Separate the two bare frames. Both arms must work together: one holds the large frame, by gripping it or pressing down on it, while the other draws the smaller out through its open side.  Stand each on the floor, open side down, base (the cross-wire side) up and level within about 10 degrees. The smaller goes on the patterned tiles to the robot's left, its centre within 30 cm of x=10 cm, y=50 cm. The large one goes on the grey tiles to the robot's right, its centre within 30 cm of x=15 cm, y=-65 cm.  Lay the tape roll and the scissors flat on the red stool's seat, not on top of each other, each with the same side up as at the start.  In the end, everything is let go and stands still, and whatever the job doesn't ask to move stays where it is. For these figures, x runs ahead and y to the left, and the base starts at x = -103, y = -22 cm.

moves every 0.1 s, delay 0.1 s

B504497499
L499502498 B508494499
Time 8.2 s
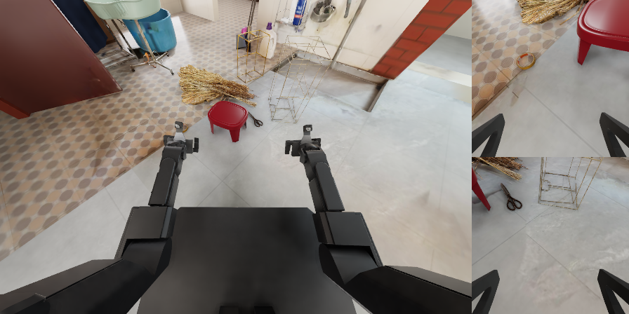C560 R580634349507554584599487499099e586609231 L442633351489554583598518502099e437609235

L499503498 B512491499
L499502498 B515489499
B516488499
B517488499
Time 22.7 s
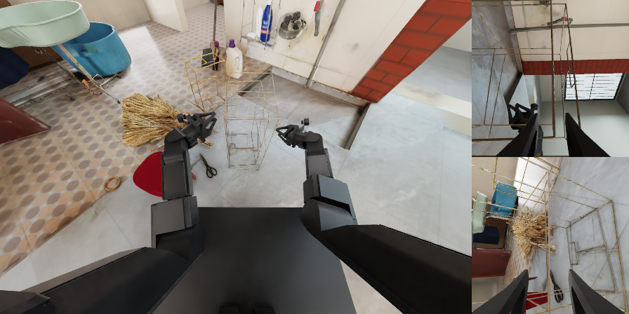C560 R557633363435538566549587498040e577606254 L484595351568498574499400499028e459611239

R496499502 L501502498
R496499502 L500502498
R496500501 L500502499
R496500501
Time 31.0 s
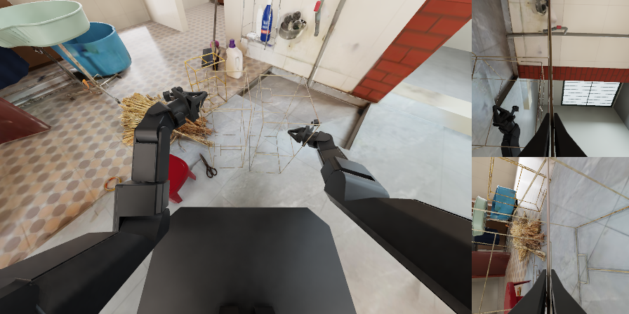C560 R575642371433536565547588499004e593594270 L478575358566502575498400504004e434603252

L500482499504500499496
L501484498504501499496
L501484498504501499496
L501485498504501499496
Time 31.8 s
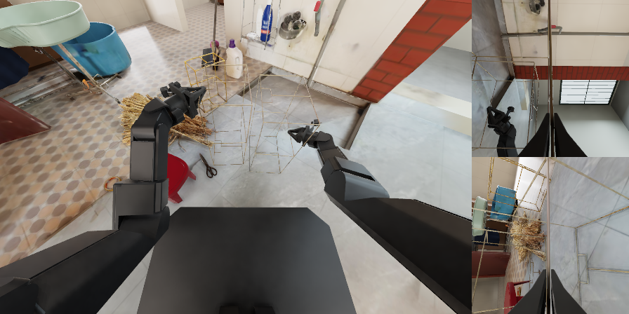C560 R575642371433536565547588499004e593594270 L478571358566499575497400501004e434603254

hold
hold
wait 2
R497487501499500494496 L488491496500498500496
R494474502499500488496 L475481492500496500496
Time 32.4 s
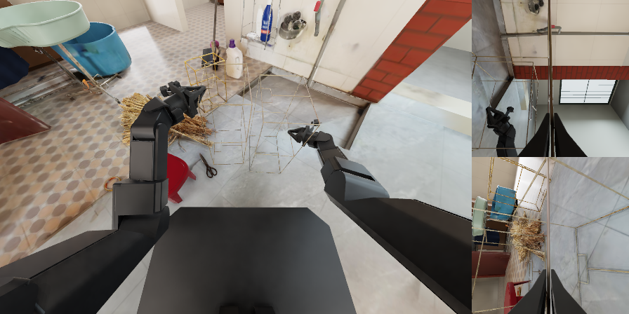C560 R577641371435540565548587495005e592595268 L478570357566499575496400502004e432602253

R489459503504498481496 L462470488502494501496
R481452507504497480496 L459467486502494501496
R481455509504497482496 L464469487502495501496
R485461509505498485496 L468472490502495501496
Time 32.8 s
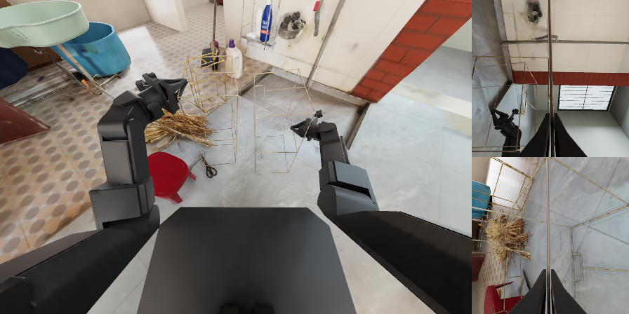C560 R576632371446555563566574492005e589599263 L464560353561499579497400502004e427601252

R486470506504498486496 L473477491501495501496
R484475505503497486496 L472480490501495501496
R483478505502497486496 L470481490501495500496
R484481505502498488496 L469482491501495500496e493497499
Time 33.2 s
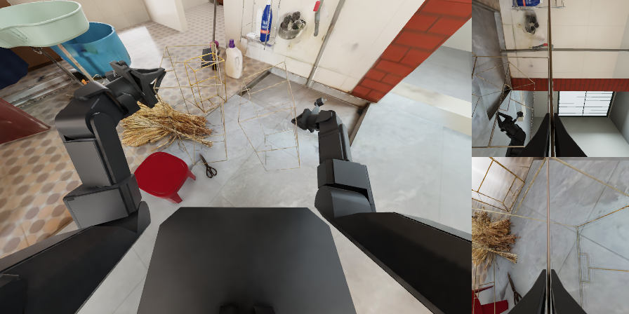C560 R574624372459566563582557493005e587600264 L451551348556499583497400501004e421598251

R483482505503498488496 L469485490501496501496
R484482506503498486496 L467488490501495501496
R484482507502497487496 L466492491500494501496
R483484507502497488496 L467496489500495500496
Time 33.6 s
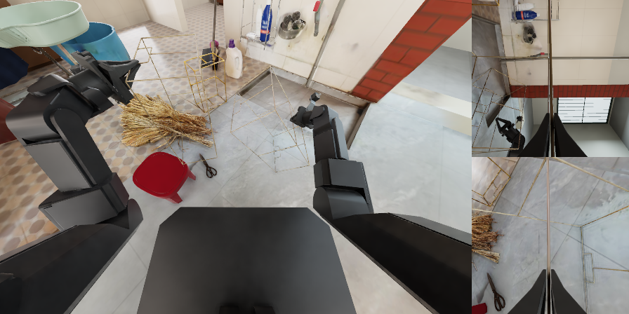C560 R572622372470573561590543493005e586599265 L440545345551498586497400499004e417597250

R484484509503498487496 L467501488499496500496
R484486508503498487496 L465504488498495500496e495501488
R483489508503498487496 L464508488497494500496e497502487
R483491508503498487496 L462507490498493499496
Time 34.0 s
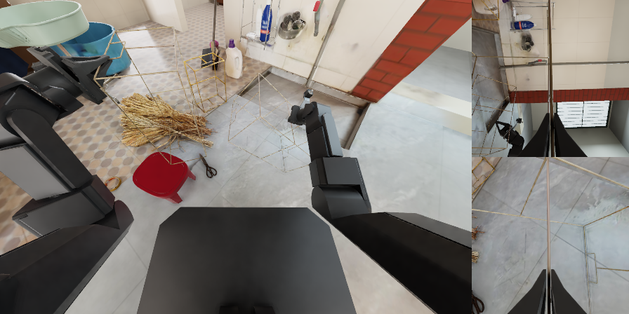C560 R570622373485578560597525493004e585599267 L427541340547496588498400497004e413595247

R483492508503497488496 L464509490497494499496
R483495508502497488496 L460510490497493500496
R485500508501498487496 L460510490497494500496
R485504508501499487496 L461512490496495499496
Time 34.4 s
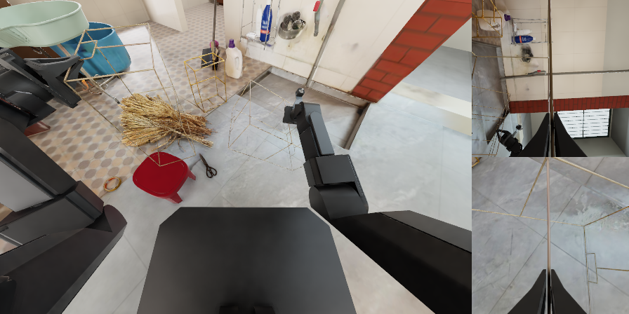C560 R567622375500579561600504494004e582598270 L413539335539495592499400495004e410595242

R484509506500499487496 L460511490496495498496
R484512505499498487496 L460510489497494498496e494498488
R485511506499498488496 L461510490497494499496e495498489
R486512507500498487496 L460510490497493499496
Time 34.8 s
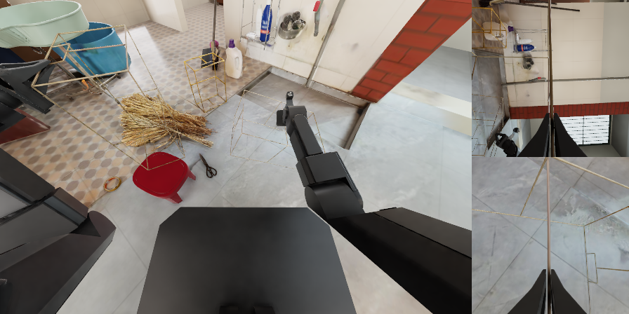C560 R565628375513579560599488494004e580597272 L401539331534495594498400495004e407593238

R486514507500498486496 L458510489496494499496
R484516506499498487496 L458511489496494499496
R484516506500498488496 L458510489497493499496
R486517505500498489496 L458511489497493499496
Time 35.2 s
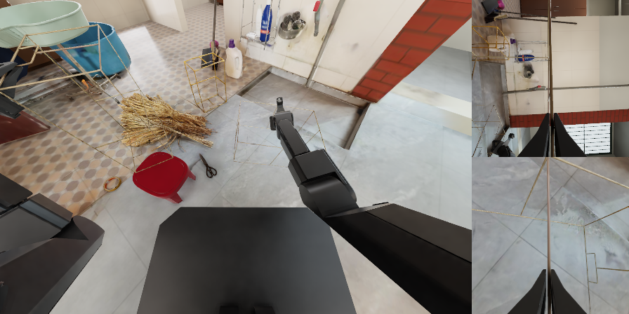C560 R563636377529575559595468494004e575596275 L386538326527494596499400494004e403591234

R487517505499499489496 L459512489496494499496
R489513505499499491496 L458511489496494499496
R488509506500498493496 L458510488496493498496
R491506505501498494496 L459511488496493498496
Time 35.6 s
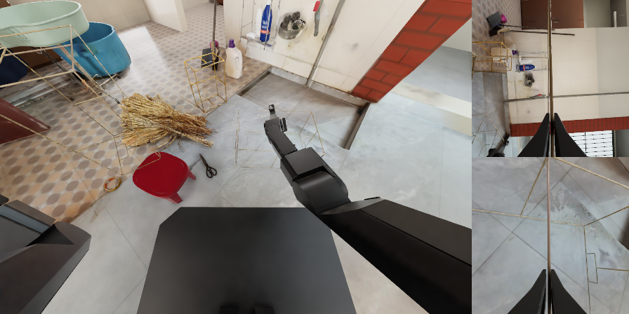C560 R561643377537573558591458495004e571594278 L374538322521494598499400494004e400588231

R491505506500498495496 L459511488497494499496
R491504506501498495496 L458511488496494498496
R490504506501498495496 L458511488496493498496
R491505503500499496496 L459510487497494499496e491492495
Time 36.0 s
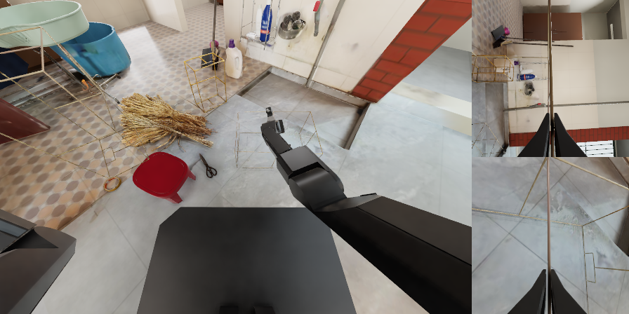C560 R560646378541570558588453495005e568593281 L360537318514494599499400494004e397585228

R492504502 L458510487497494498496
R493502502e499494507 L458509488497494497496
R493499503500498499536e500495506 L474508492497496498496
R496497504500497498536 L487509496497497499496
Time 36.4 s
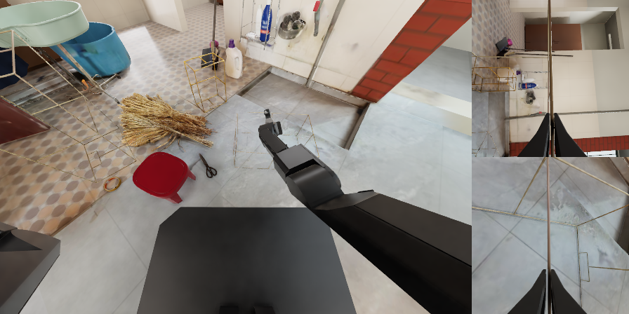C560 R559649377542570558588453494009e566591282 L347538314508494600499400494004e394582227

R499497503501498498527 L495512499497499499496
R499498502501499498507 L496512500497499499496
R499498502 L496512500497499498496
R498498502 L496512500497499498496
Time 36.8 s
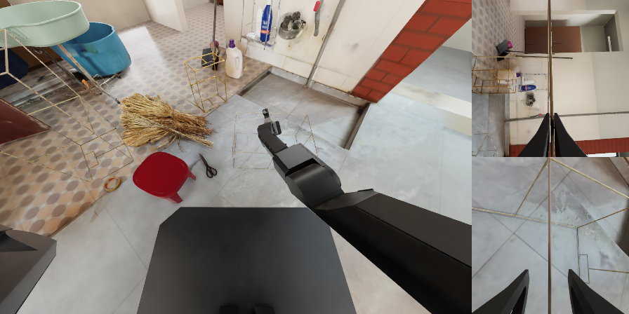C560 R558648378541570559588452495039e566591283 L345537313507494600499400494004e393581227

R500499501 L497509500
R497486495 L498507500
R493475490 L499505500
R489469495504498501500 L500502500
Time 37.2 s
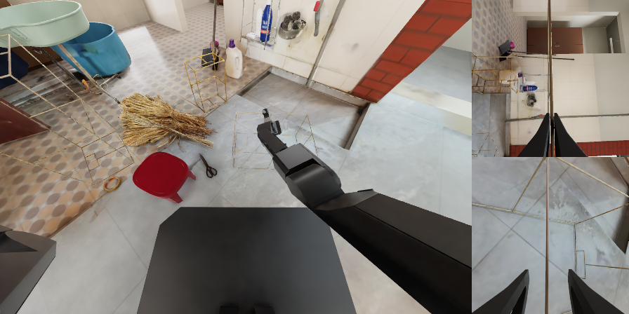C560 R557646376543571556587451496039e566591282 L344539313506496600498400496004e393581226

R496473498503498501500
R500477499
R501479499
R499484498
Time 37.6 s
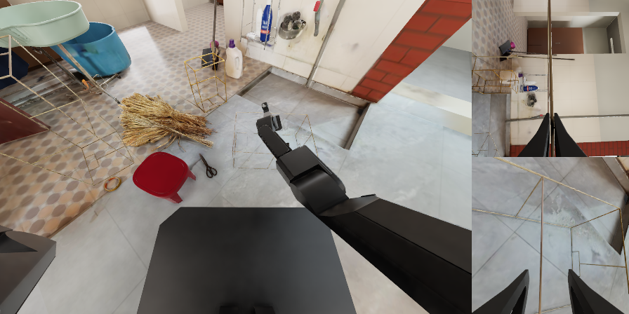C560 R555636375541570558588452496039e569593280 L344539313506496600498400496004e393581226

R499487497
R501490498
R502491498
R502492498
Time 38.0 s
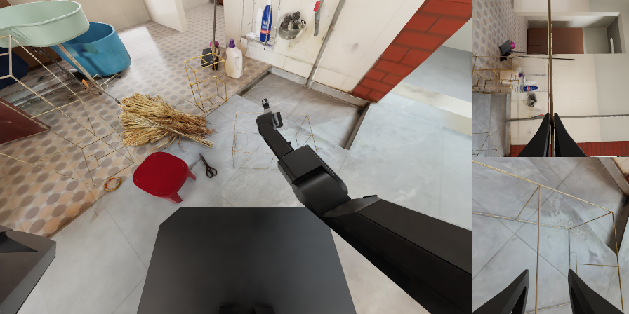C560 R554631375541570558588452496039e571594279 L344539313506496600498400496004e393581226

R501491498e508499501
R501492497e509498501
R501494499
R501496500
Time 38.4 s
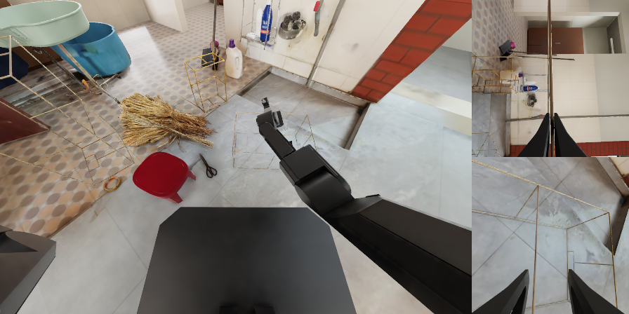C560 R554630374541570558587451497039e572593279 L344539313506496600498400496004e393581226

hold
hold
hold
hold
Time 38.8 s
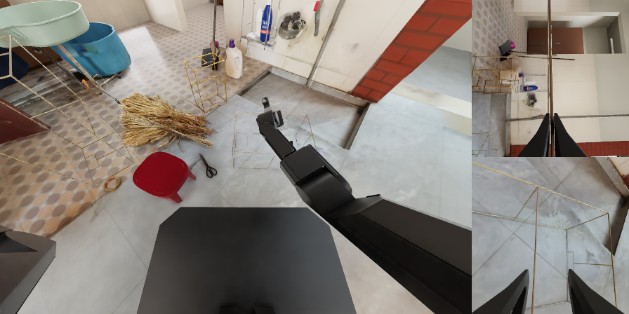C560 R554629374541570559587451497039e573593279 L344539313506496600498400496004e393581226

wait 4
B501505501
B501510501
B501514502
B501518502
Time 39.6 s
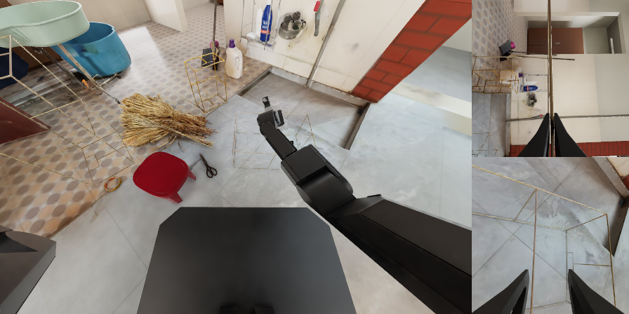C560 R555628374541569559587451497039e573593279 L344539313506496600498400496004e393581226

B501520503
B501520502
B501520503
B501520503
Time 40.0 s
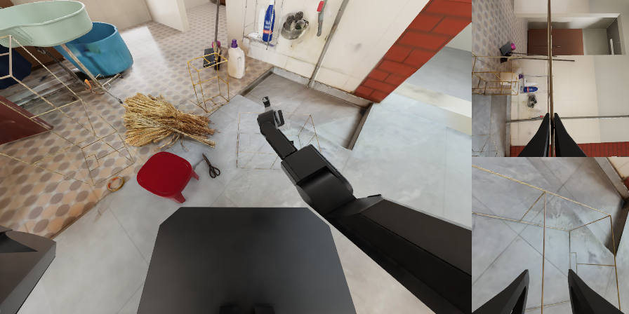C560 R555628374541569559587451497039e574593279 L344539313506496600498400496004e393581226

B501520503
B501520503
B501520503
B501520503
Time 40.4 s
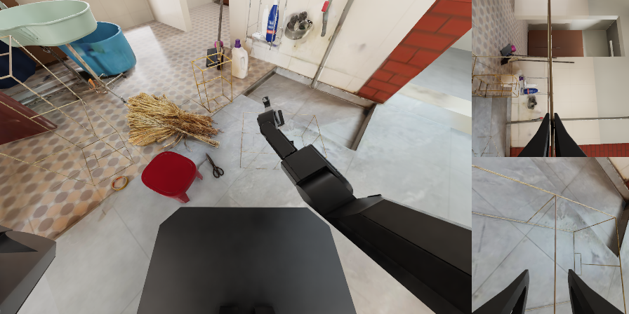C560 R555628374541569559587451497039e574593279 L344539313506496600498400496004e393581226

B502520503
B502521503
B502521503
B501521503
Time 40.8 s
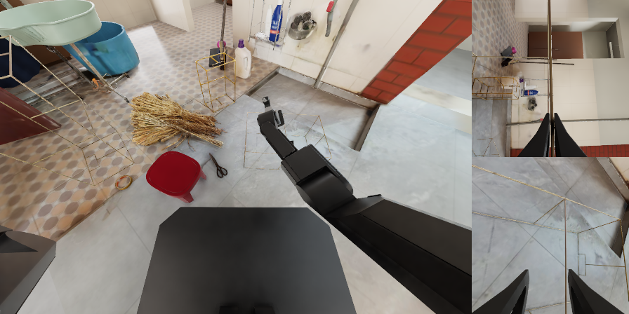C560 R555628374541569559587451497039e574593279 L344539313506496600498400496004e393581226

B501520503
B501520503
B501520503
B501520502
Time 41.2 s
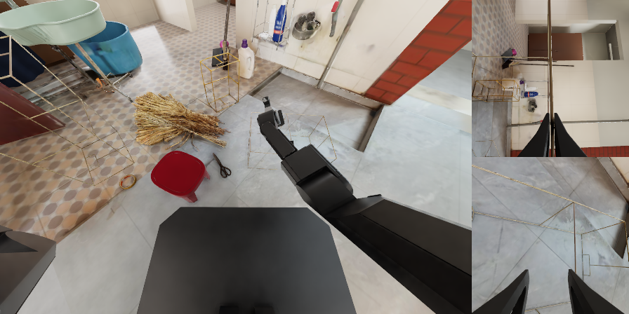C560 R555628374541569559587451497039e574593279 L344539313506496600498400496004e393581226

B501520503
B501520503
B501520503
B501520503
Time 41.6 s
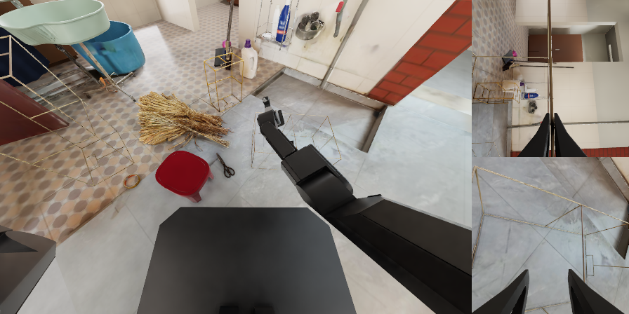C560 R555628374541569559587451497039e574593279 L344539313506496600498400496004e393581226

B501520503
B501520503
B501520503
B501520503
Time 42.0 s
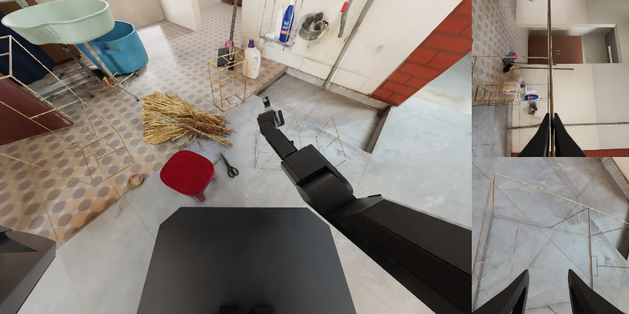C560 R555628374541569559587451497039e574593279 L344539313506496600498400496004e393581226

B501520503
B501520503
B501520503
B502520502
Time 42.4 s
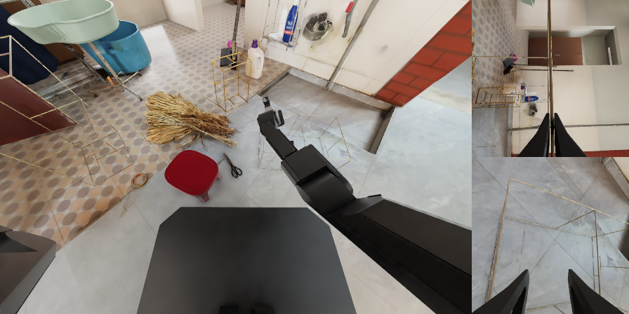C560 R555628374541569559587451497039e574593279 L344539313506496600498400496004e393581226

B502520503
B502520503
B501520503
B501520503
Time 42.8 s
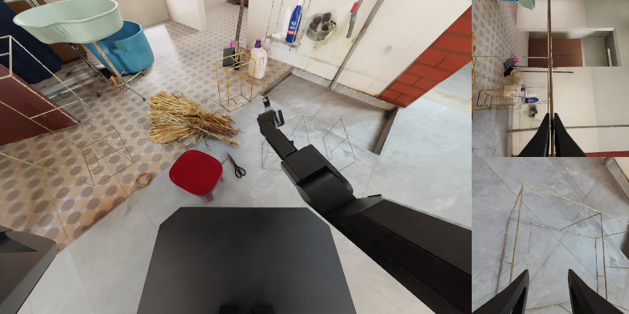C560 R555628374541569559587451497039e574593279 L344539313506496600498400496004e393581226

B501520503
B501520503
B501520503
B501520503
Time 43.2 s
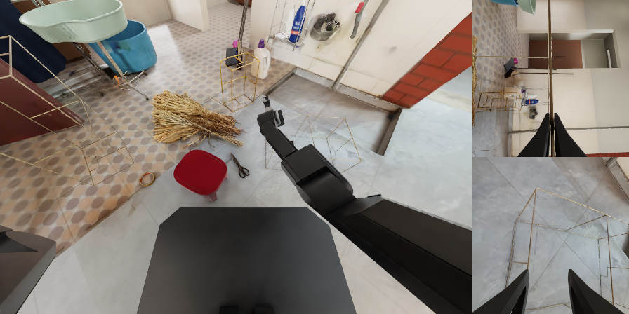C560 R555628374541569559587451497039e574593279 L344539313506496600498400496004e393581226

B501520503
B501520503
B501520503
B501520503
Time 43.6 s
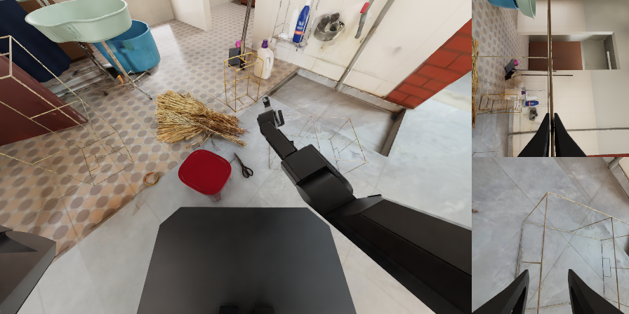C560 R555628374541569559587451497039e574593279 L344539313506496600498400496004e393581226

B501520503
B501520503
B501520502
B501521503
